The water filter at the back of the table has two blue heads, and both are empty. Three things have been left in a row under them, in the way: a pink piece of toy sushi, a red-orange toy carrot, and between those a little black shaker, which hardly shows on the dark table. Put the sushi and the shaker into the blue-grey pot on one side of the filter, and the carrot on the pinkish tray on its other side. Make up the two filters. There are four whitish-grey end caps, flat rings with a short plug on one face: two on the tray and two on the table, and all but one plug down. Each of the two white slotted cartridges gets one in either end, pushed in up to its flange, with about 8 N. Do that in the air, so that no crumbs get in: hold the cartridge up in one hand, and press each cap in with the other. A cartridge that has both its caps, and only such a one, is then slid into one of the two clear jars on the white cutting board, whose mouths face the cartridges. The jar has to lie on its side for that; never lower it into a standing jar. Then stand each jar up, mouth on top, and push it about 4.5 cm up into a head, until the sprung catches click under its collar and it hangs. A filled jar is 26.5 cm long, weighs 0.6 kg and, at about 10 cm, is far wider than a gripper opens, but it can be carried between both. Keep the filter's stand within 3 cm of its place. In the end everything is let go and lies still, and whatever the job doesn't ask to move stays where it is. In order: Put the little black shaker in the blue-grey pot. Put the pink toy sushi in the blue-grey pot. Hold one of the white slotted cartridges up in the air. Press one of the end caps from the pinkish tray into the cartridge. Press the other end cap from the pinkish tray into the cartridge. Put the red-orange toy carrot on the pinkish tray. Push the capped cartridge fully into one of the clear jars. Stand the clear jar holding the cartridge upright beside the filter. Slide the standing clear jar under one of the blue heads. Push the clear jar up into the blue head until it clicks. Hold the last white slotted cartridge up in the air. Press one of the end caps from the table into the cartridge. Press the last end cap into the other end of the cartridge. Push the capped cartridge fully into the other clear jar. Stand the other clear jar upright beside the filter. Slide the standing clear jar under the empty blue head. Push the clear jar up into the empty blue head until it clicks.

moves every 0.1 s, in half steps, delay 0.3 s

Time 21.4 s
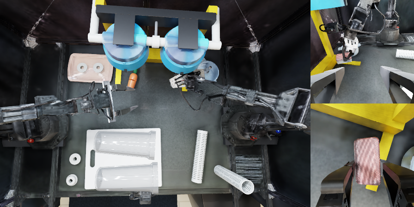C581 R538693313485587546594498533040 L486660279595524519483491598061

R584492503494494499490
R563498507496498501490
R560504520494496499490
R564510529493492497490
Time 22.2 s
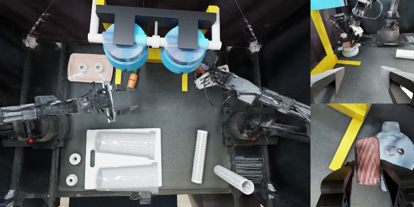C581 R563690315482590540588497547040 L486660279595524519483491598061

R508544504
R507556503
R508558504
R508554504
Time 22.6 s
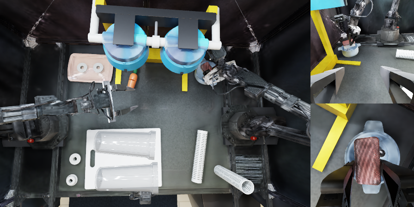C581 R568693317480590538588499548040 L486660279595524519483491598061

R508544502
R508536502
R508526502
R507520503
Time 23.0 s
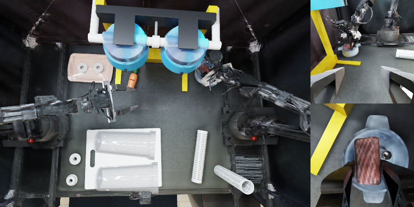C581 R569700318479590538588500548040 L486660279595524519483491598061

R508516502
R508514502
R508512502497504499514
R507512500496504498507
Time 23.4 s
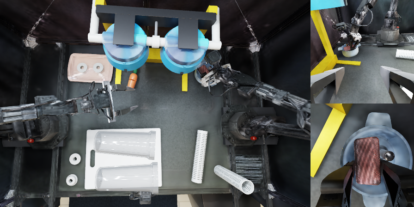C581 R568702318479590538587500549040 L486660279595524519483491598061

R507510500
R502508499
hold
hold
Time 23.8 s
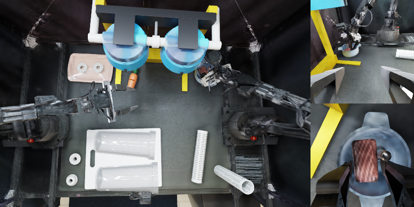C581 R570703318480591538588500547047 L486660279595524519483491598061

hold
hold
hold
R497492499
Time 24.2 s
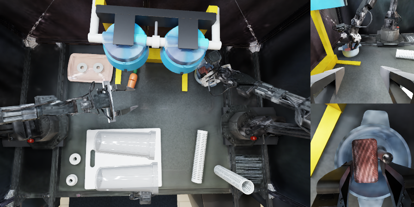C581 R570704318481591537588500547047 L486660279595524519483491598061

R498488501
R498462497
R495434496
R493418493
R492414491504496502500
R484428477502486499500 L497502499499500503500
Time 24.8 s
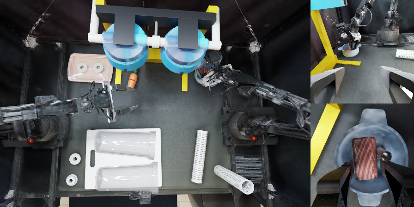C581 R571700317482592536589499546047 L486660279595524519483491598061

R478440464501478497500 L496504501496498505500
R467458448498466494500 L484508501490494514500
R463470438497460492500 L472508502484490523500
R461476432497456492514 L461508503482486530500
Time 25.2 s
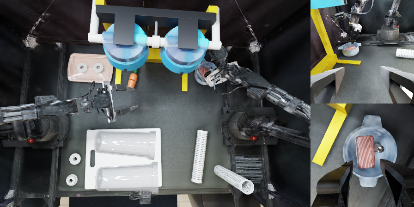C581 R570688313482592535586498551047 L485661279595526519483491598061

R461476430497456492514 L455506502480484531500
R462476431497456495509 L446504503480480531500
R460478431497456495500 L440502505480478531500
R462478431498456497500 L435500504483476531500
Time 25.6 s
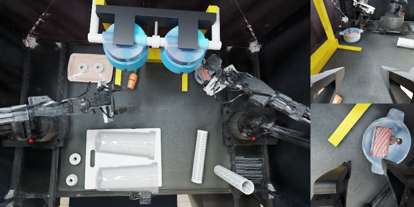C581 R564685301480594527571495570059 L479665279587545522477498597061

R461478430498454497500 L429498505487476531500
R461478430496454498500 L423496504487476531500
R461478430496456498500 L421494505486474529500
R473484453498472501500 L449492503491484518500
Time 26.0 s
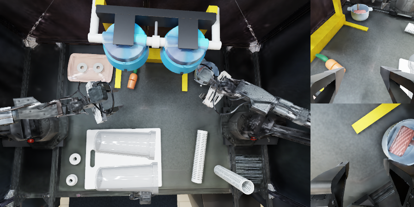C581 R559682289478596518549495587061 L466667279572564526463504593061

R472482452499470503500 L451494507490482517500
R468480447497464502500 L440498512488476521500
R465480432497456502500 L431504523484470523500
R467484431497454502500 L430508536481468522500
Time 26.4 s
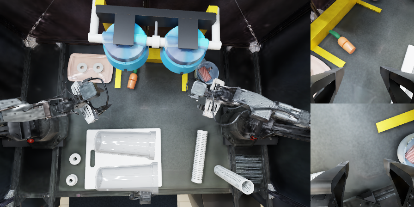C581 R555680279477597511530496595061 L455667280558576529451504587061

R475490435497454502500 L438514547479466519500
R480492439498456501500 L444518553479466519500
R487498446497458499500 L457526561478466517500
R494502448497456499500 L463534567478466517500
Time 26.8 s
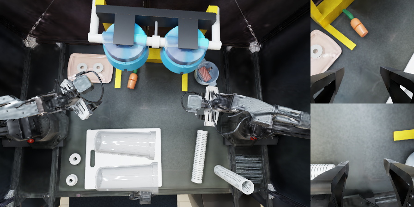C581 R550678268474597502503498600061 L443670284541586529436505577061

R496500466497470499500 L477524552485476510500
R501504470497472499500 L482524551485476510500
R505510468497466499500 L480528560484474511500
R507510471497472499500 L482522551488478511500
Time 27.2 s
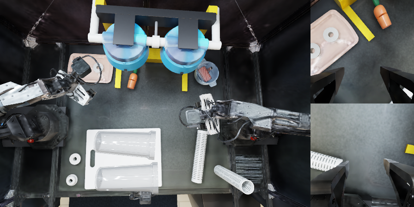C581 R549678260475597495479499598061 L435675294527593524423506563061

R513516469498472497500 L480524555486476512500
R519520468498466497500 L479530561486474515500
R516516474498472497500 L480524555488476511500
R515516473496474498500 L489524558490476510500
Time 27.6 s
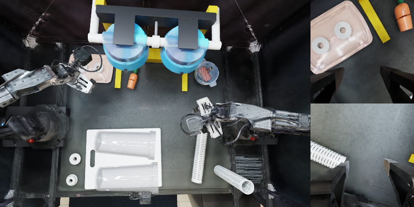C581 R550680256477597491462500593061 L433681301517597518415505553061

R517518471496470498500 L498530564487476509500
R515516473496472498500 L499528562487478509500
R517516471494472499500 L506530562486480507500
R518518470494468499500 L517534564487482506500
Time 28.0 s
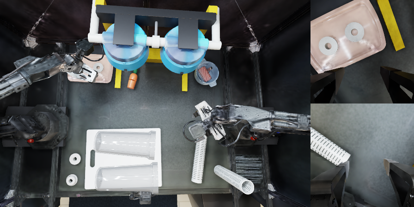C581 R552682252480597486446501584061 L431687311507599511409502541061

R517518471496472501500 L519534560488484503500
R522520468496468501500 L513540544492486503500
R524522464494460502500 L505548533496490501500
R523522460494456502500 L502542518499494498500
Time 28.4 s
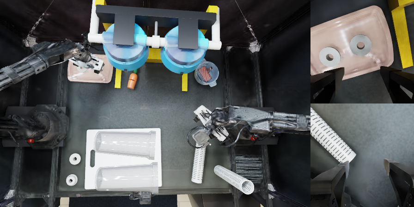C581 R555684249482596480432502573061 L433694321502600503405501532061

R523522460492458503500 L500530514
R525524459492458503500 L498512511
R524522464492460503500 L495504506
R518518473494474502500 L492500503
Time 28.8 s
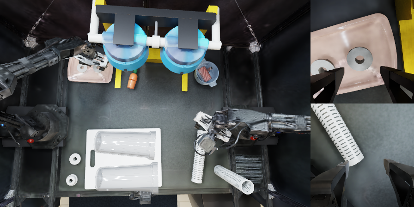C581 R558688243486596474415502553061 L435702324501600500404501529061

R516516477494478502500 L491498504
R516514477493478500500 L491498504
R516512477496480501500 L491496504
R515512480496482501500 L494498502
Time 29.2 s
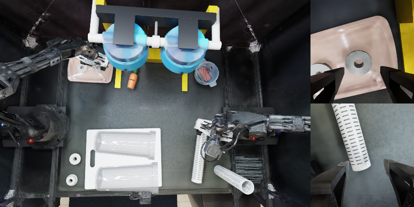C581 R561690239489594469407501536061 L435703324501600501404501529061

R513510484496486501500 L497496499
R511510485496486501500 L498496501
R513512484496486501500 L499494503
R515512483496486501500 L501496502
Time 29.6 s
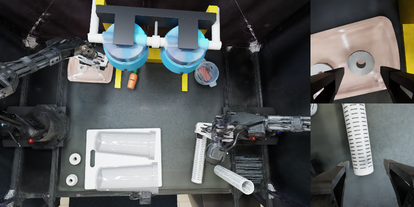C581 R563692236492594466403500525061 L434703324501600500404501528061

R510508486496492498500 L502496499
R508506490498494497500 L503496501
R507504493
R505502494
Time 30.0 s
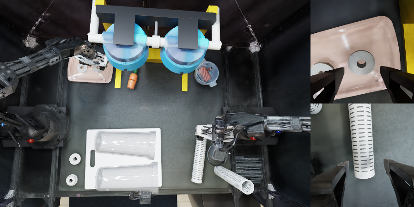C581 R564693235493593464402499519061 L434703324501600500404501528061

R505502494
R505502494
R504502495
R503502498
hold
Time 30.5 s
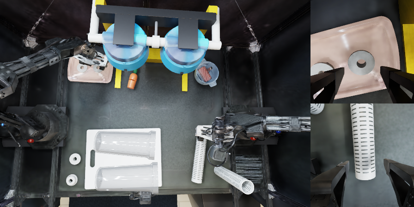C581 R564693234494593463402500517061 L434703325501600500404501528061

hold
hold
hold
hold
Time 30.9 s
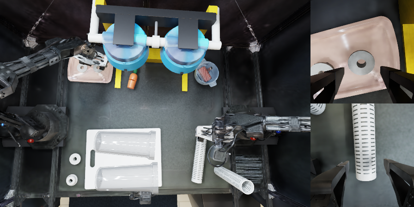C581 R564693234494593463401501517061 L434703324501600500404501528061

R498512494 L501500502
R498524489 L498502501
R493540483 L499504503
R493552478 L499508503
R494552480 L499514503
R495546482 L497520499
R495536486 L497526499
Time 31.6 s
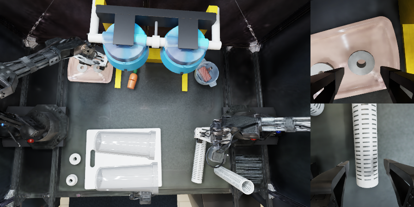C581 R564700231495593463401501517061 L434703325502600501404501528061

R498528489 L495530496
R497514495 L494530495
R499506498 L494526495
R500502500501500502469 L494520495
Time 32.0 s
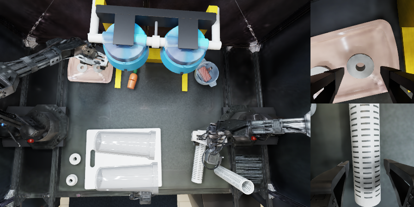C581 R563706228495593463401501517061 L435705326503600502404502528061

R501500502501500502469 L494514495
R501500502501500502482 L494512495
R500500500501500502483 L494512495
R498498501501500502483 L494512495
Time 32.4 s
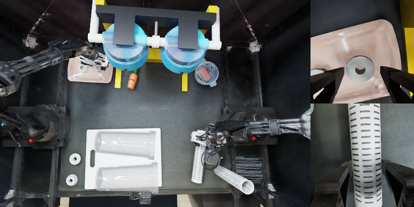C581 R563707228495593463401501517048 L435706326503600502404502528061

R498498501500500500483 L494510495
L496506498
hold
L500502500500500500474
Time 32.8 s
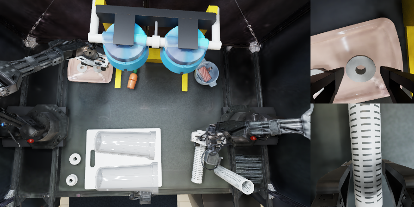C581 R563707228494593463401500517048 L434708325502600501404501528061

L498500501500500500474
L500500500500500500484
L500500500500500500485
L498500501500500500485
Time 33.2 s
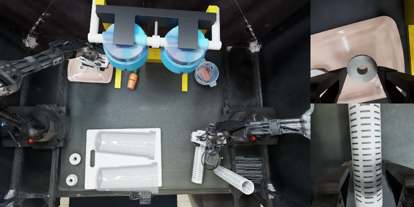C581 R563707228495593463401501516048 L434708325502600501404501528050

R500488500
R500474500
R496448501
R493426500
R487440499
R488442501 L498496501
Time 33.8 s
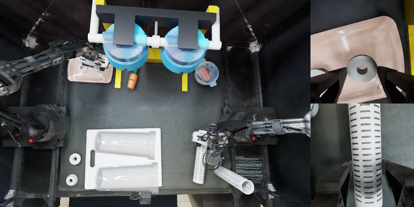C581 R564704228496593463401502517048 L434708325502600501404501528050

R488442501 L498494501
R487450499 L498492501
R487468499 L498478501
R487480499 L498468501
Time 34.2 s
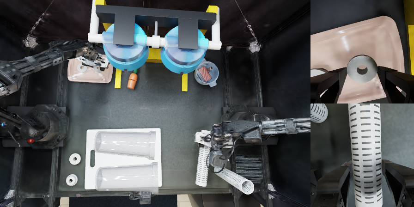C581 R565694228496593463401502516048 L434708325502600501404501528050

R487484499 L502458503
R487484499 L507458507
R487486499 L507464507
R487490499 L508468509
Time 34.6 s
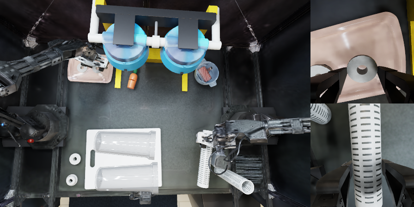C581 R565690228496593464401502516048 L433706324500600499404501528050

R484490499 L508468509
R484492499 L508468509
R487492499 L508468509
R492494498 L508468509
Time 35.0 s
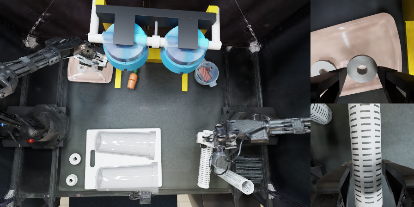C581 R565690228496593464401502516048 L433702324500600499404501528050

R494496499 L507474507
R496498498 L507478507
R497500499 L507482507
L507484507
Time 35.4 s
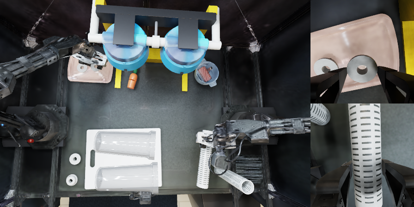C581 R563689228495593463401501516048 L433700324500600499404501528050

L508484509
L508482509
L506488505
L504494502
L504496502
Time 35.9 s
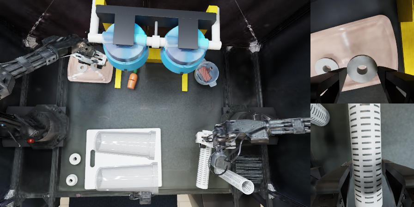C581 R563689228495593463401501517048 L433698324501600500404501528050

hold
hold
hold
hold
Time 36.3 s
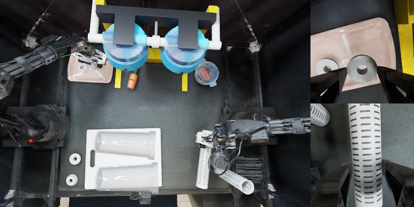C581 R563689228495593463401501517048 L434698325502600500404501528050

R500480500 L496488481506504498490
R500458500 L494476463511510498490
R487450506503492505490 L490466444515516494490
R476454514507486510490 L489464430518520495490
R471464518507484510490 L488466433517518496490
R461468522509478513490 L492466432515522494490
R452472526512472514490 L495464433514528493490
